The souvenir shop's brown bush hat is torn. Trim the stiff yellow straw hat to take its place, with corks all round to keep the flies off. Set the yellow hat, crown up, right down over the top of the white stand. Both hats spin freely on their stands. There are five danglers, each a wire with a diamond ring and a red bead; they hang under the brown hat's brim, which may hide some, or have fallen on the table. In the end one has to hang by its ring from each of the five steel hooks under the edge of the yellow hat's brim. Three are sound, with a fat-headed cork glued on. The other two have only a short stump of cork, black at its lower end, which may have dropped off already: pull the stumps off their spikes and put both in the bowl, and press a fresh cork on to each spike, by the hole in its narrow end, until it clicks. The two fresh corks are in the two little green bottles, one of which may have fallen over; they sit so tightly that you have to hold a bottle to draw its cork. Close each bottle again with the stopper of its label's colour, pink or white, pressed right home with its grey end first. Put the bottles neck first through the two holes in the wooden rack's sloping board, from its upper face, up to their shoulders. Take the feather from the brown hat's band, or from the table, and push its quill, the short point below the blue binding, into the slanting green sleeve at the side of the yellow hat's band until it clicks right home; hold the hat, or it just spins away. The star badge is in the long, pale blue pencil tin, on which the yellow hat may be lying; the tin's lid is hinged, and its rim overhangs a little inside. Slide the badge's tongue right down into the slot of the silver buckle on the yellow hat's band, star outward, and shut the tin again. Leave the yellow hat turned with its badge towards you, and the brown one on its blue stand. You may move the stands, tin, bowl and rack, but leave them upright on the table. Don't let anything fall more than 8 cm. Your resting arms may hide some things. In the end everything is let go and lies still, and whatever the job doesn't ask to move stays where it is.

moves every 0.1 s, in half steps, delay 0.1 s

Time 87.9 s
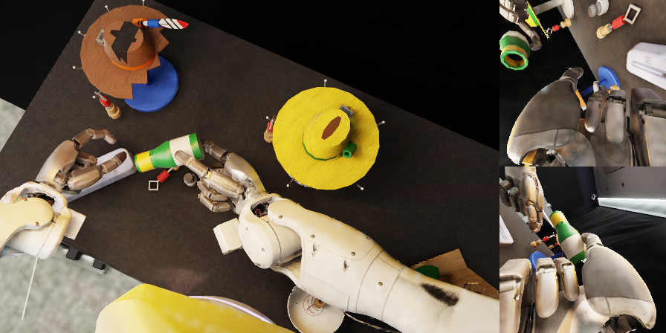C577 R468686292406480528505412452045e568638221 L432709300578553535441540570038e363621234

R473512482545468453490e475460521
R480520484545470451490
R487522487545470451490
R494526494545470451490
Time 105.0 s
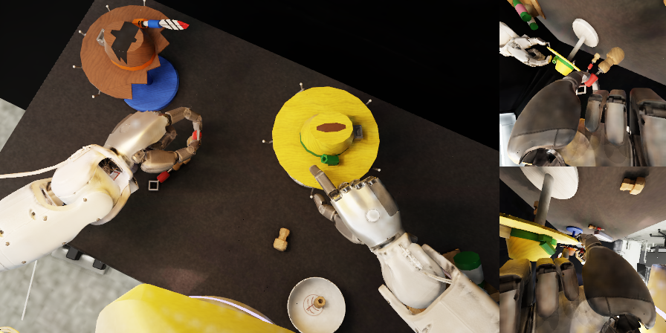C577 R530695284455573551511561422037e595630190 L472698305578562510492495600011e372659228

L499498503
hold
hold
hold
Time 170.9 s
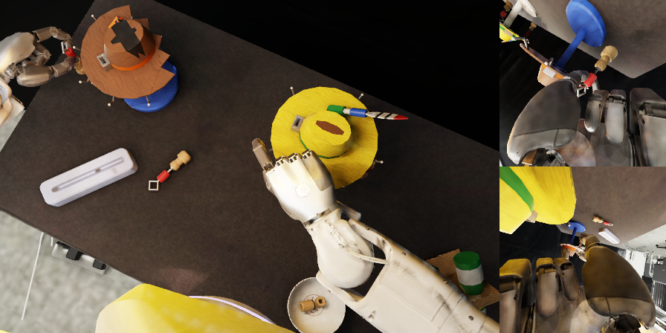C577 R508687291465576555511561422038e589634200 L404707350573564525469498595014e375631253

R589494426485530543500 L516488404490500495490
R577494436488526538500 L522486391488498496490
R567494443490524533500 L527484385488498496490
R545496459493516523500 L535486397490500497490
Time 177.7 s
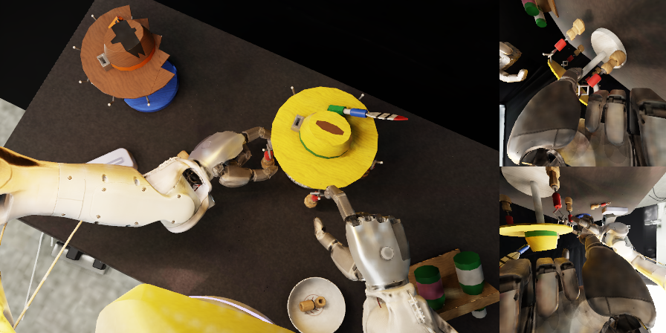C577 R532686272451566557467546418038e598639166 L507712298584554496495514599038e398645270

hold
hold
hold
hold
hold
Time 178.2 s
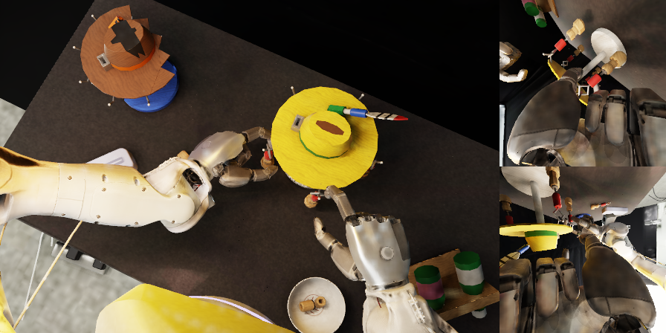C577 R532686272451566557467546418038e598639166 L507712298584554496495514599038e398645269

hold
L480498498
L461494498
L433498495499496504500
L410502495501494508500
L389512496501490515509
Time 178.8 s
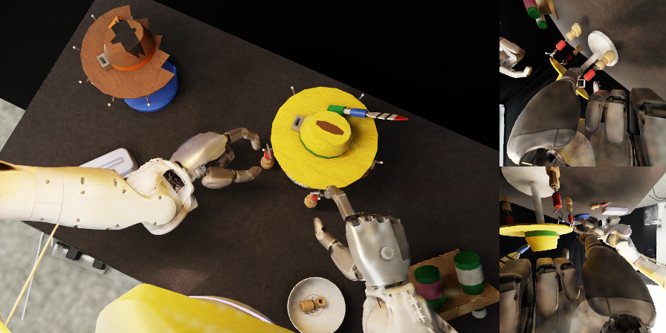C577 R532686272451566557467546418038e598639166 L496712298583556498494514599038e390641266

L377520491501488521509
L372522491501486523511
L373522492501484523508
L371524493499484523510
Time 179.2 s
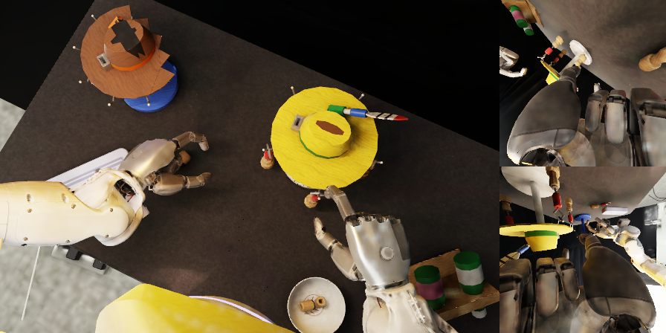C577 R532686272451566557467546418038e598639166 L470716296574567505483511598051e377633255

L370524491499484523507
L370524491501484523510
L372524491501486523508
L372522491501486523510
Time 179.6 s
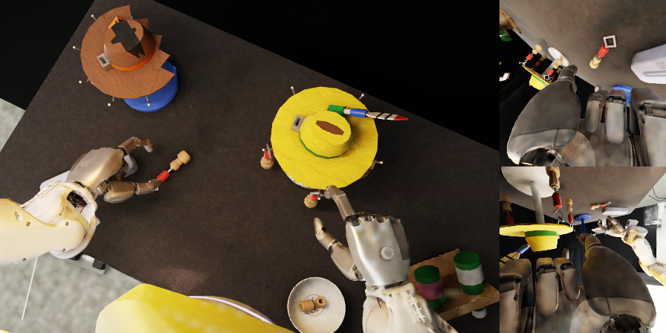C577 R532686272451566557467546418038e598639166 L442720294560579514470506595063e368625244

L372524489501484523508
L385520490501486521509
L396518493500488519506
L426514493500492513505
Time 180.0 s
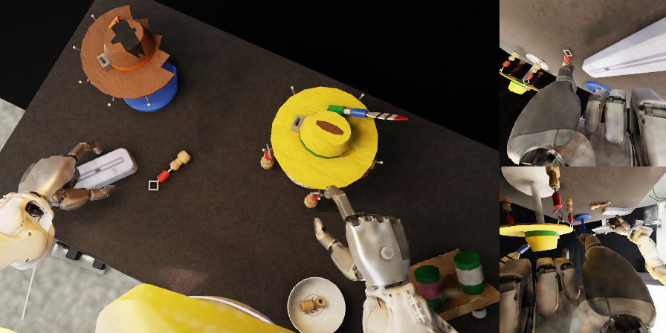C577 R532686272451566557467546418038e598639166 L416725292544587520460500592075e364619236

L454508496501496508500
L478504499
L494500500
hold
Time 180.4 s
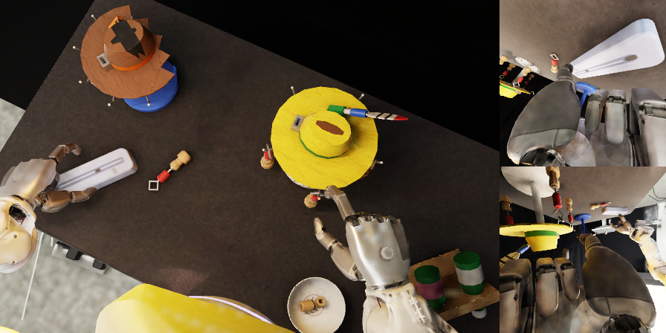C577 R532686272451566557467546418038e598639166 L407726291539590521457498590078e364618234

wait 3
L501516497
L501532497
L501536497
L502534499
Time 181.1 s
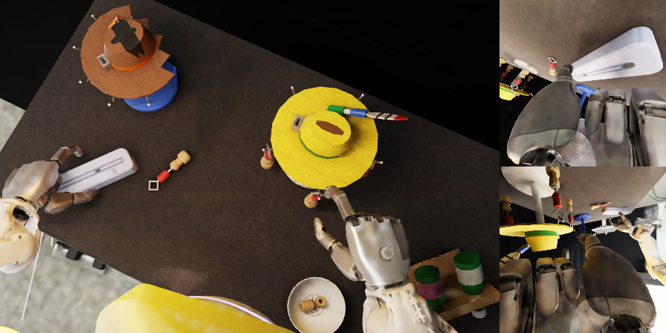C577 R532686272451566557467546418038e598639166 L407731291539590521457497590078e365620237

L502518499500498500466
L502504499500498500466
L500500500500500500490
hold
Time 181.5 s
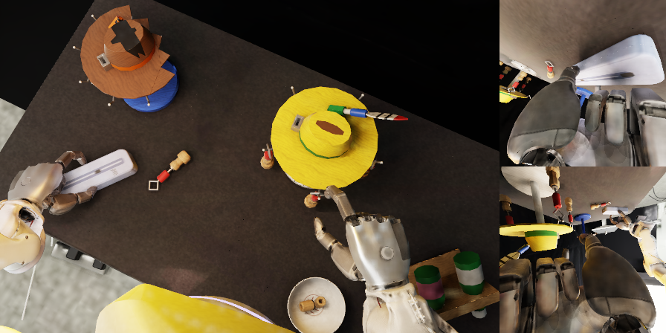C577 R532686272451566557467546418038e598639166 L407734291539590521457497590052e366622240

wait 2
L500502500500500500507
L500502500
L499500498
hold
L495498510492492496500
L493496522487482492500
L491494529478476486500
L488490534470474481500
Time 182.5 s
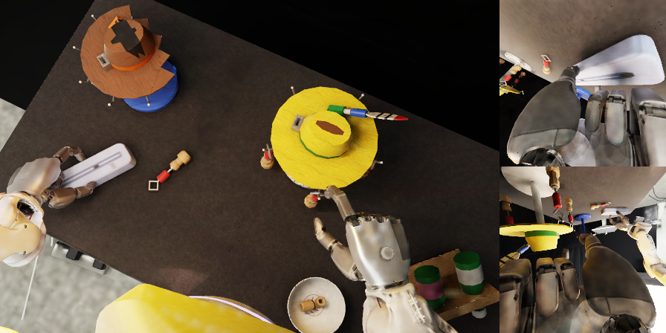C577 R532686272451566557467546418038e598639166 L406733294541589518449506586052e365622239

L486488534466476476500
L486488534468478473500
L488488532469480472500
L487488530469482470500
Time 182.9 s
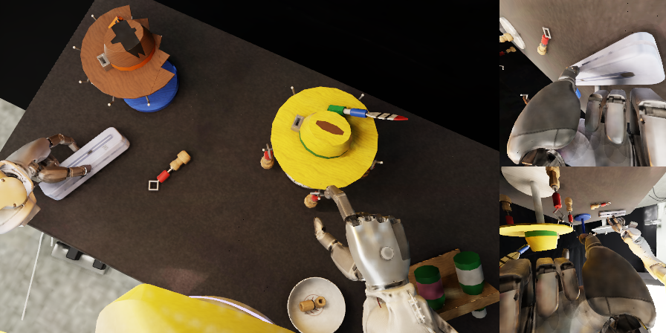C577 R532686272451566557467546418038e598639166 L404732300556583504439537570052e365621237

L487490530470484468500
L489490529472484467500
L488492527471484465500
L486492526471486465500
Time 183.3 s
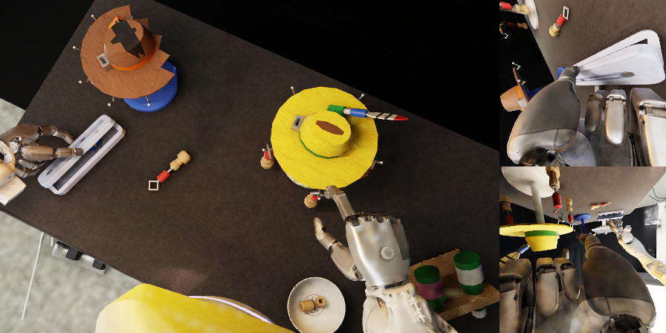C577 R532686272451566557467546418038e598639166 L401729306574567495444566549052e366623241

L487496519471490465500
L489496518473494463500
L494498513480496471500
L496500508485498480500
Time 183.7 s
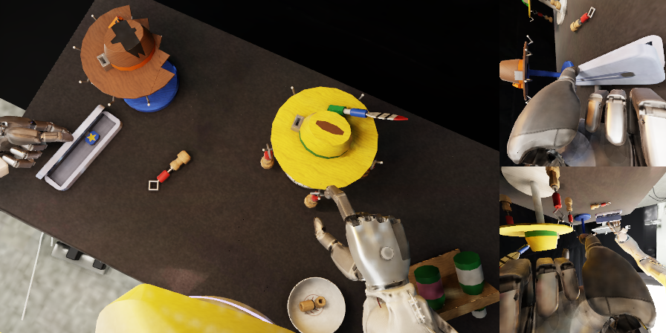C577 R532686272451566557467546418038e598639166 L398728310590543489462587529052e371628248

L497500503492500490519
L501500502499500498519
L500500500500500500510
hold
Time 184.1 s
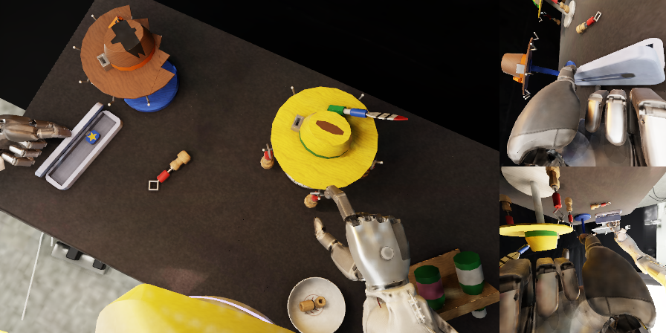C577 R532686272451566557467546418038e598639166 L398728310592536488468591525065e373631252

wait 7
L487492511
L473486520
L473480520503504503500
L477478518504508505500
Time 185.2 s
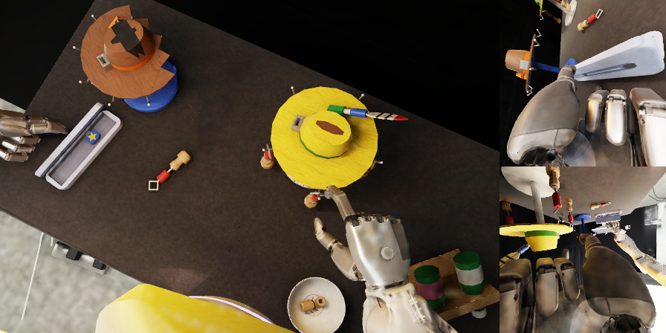C577 R532686272451566557467546418038e598639166 L394726313592537487467591525065e374631252

L494470506506526517494
L512466492509544527494
L516456492515552531492
L520454489516556535494
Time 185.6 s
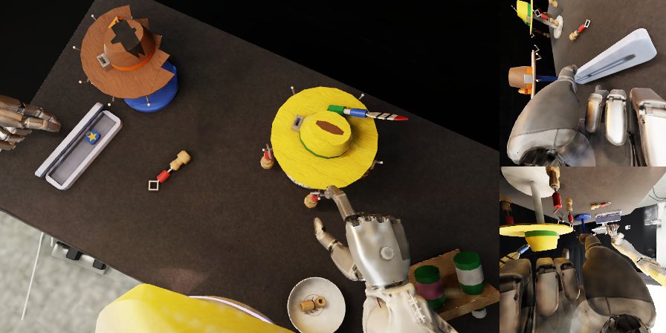C577 R532686272451566557467546418038e598639166 L393720313580551468462584539060e372627250

L521458489519558536492
L521462487517558537494
L521472487517558537492
L521482489519558536495
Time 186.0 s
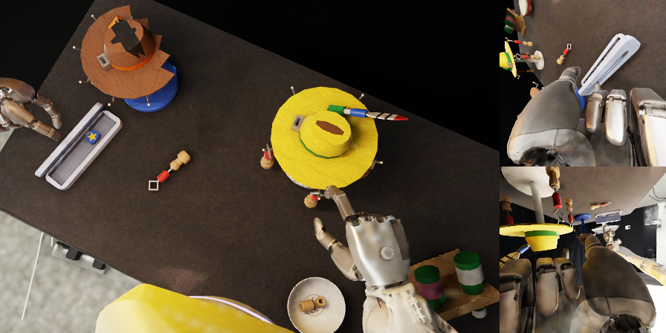C577 R532686272451566557467546418038e598639166 L397711310542574447465567565046e369623245

L523492488520558535492
L525502487520558535494
L525512487521556537493
L526520489523556537495
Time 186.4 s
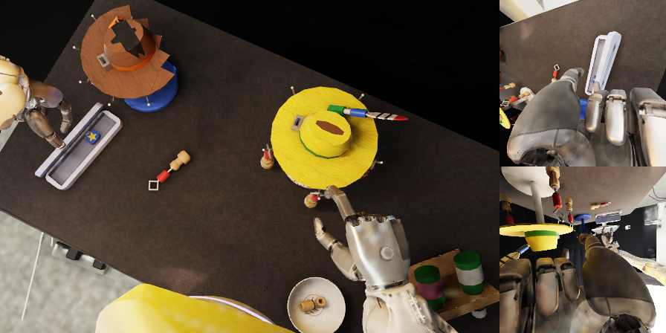C577 R532686272451566557467546418038e598639166 L402710307495587451483547586033e368623245

L527528487523558537492
L527532487523558537495
L527532487522554533493
L527530487521552531495
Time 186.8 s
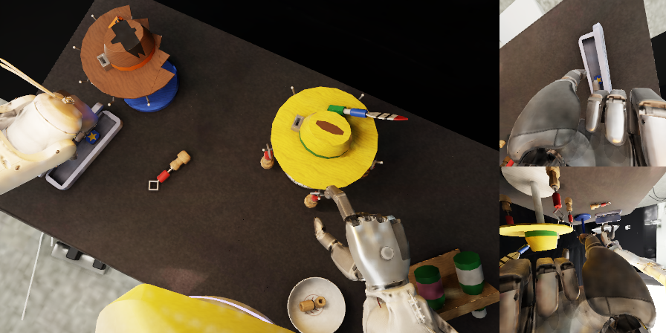C577 R532686272451566557467546418038e598639166 L408717305450585482516529594020e370625248

L509534497513534521500
L492540507508516510500
L480536517503508503500
L474532522
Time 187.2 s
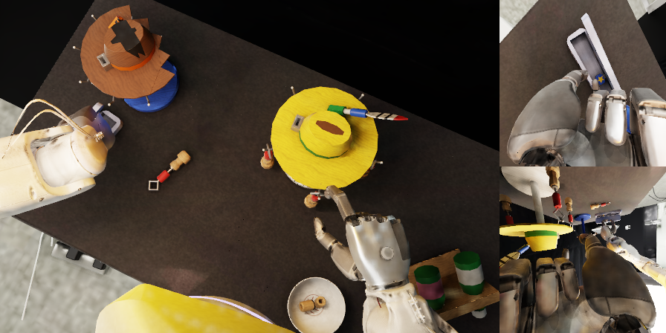C577 R532686272451566557467546418038e598639166 L408724306440580497529525592017e372626251

L472516522
L474502522
L474494522
L474488522
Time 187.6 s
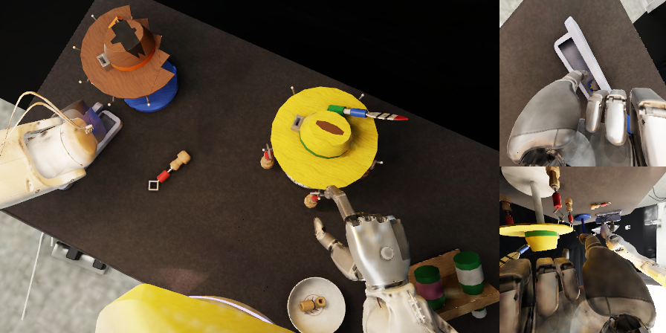C577 R532686272451566557467546418038e598639166 L402726310440580497530525592017e373627251

L475490521
L477494520
L487496511
L497498503
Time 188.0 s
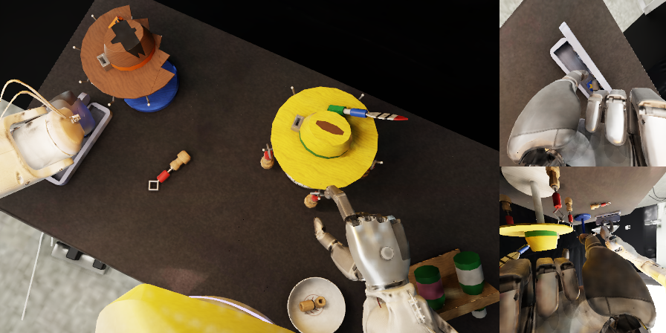C577 R532686272451566557467546418038e598639166 L397725314440580497530525592017e372626250

hold
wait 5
L509506497
L519512494501500497500
L516506499501504485500
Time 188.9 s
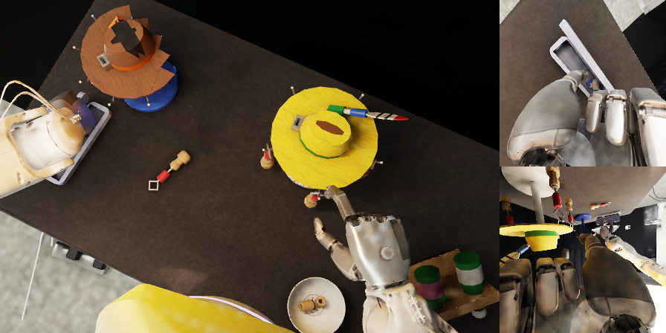C577 R532686272451566557467546418038e598639166 L399726314441580498530524592017e371626250

L511500507502506474500
L506496511502506470500
L506496511502506470500
L504496511503506472500
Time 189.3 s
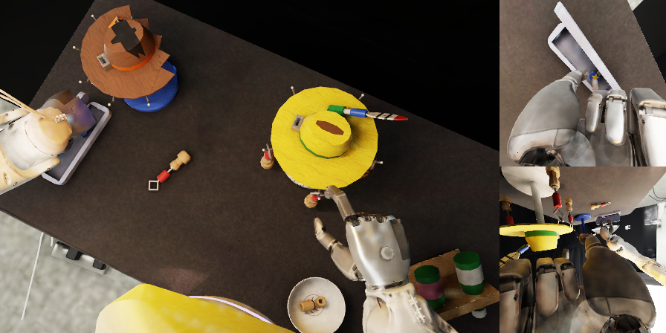C577 R532686272451566557467546418038e598639166 L401726315457590502538516591017e370625247

L506496511500506470500
L505496509500506470506
L507496508502506470506
L507498508502506470500
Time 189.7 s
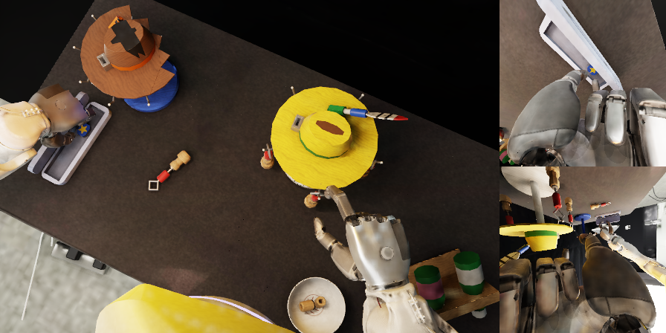C577 R532686272451566557467546418038e598639166 L403725318479598505545505589019e368624244

L506498511502506470500
L503498509502504474500
L501498510501504478500
L489498512500504487500
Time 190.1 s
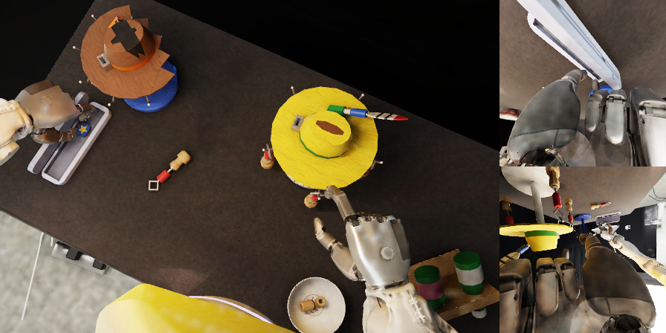C577 R532686272451566557467546418038e598639166 L404725320500600507549494587020e368624244

L479500511
L478502510
L480502509
L482500510
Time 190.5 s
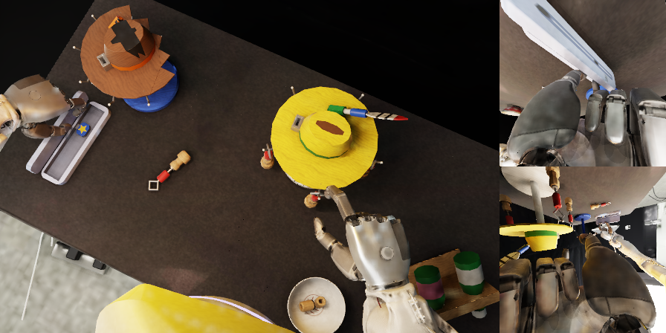C577 R532686272451566557467546418038e598639166 L400725323504600507549492587020e369625246

L482500510
L489500506
hold
hold
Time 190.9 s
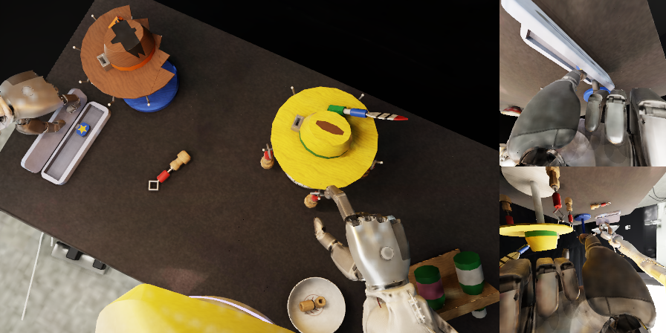C577 R532686272451566557467546418038e598639166 L397725324504600507549492587020e369625246

hold
L510502492501498502505
L519504487502498506505
L514504491508496516507
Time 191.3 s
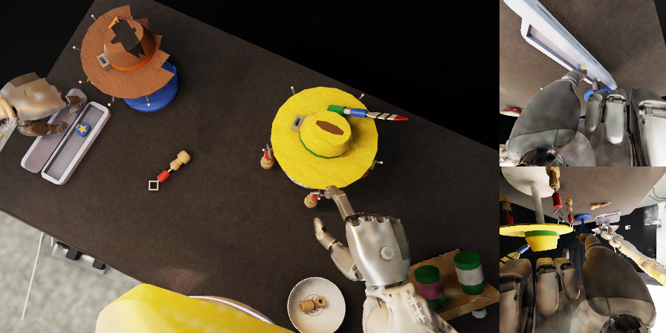C577 R532686272451566557467546418038e598639166 L398725323502600508549492587023e369625246

L507506496513494527505
L505506496514492529508
L506506498516492528506
L507508496517494530508
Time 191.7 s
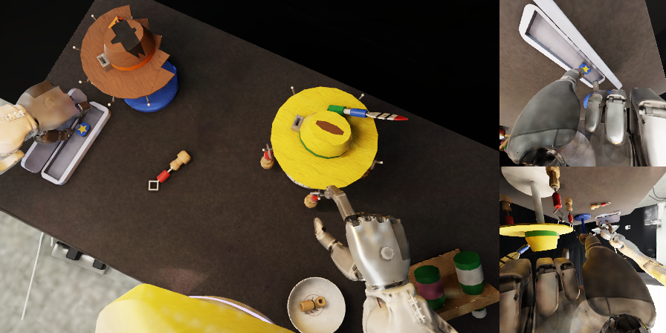C577 R532686272451566557467546418038e598639166 L400726322480596518546493589033e368624245

L506508494514494529506
L505506496510494522505
L504504499508496518500
L502502499505500509500
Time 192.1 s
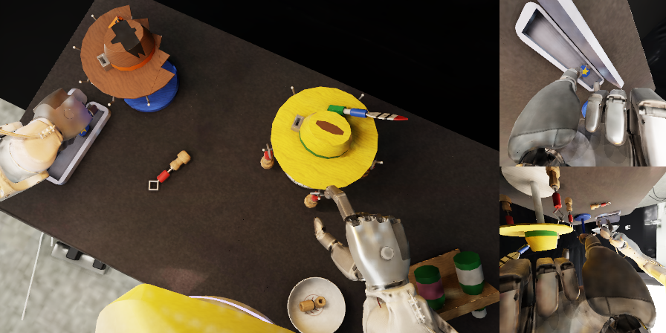C577 R532686272451566557467546418038e598639166 L401727321464590524543493590040e369625246

hold
hold
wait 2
L498512501500498500500
L496526499
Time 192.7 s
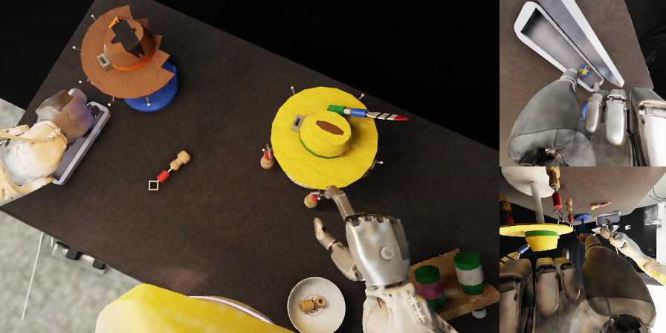C577 R532686272451566557467546418038e598639166 L401728321462589526544493590040e370626247

L498526501
L499522503
L499518503
L498516501
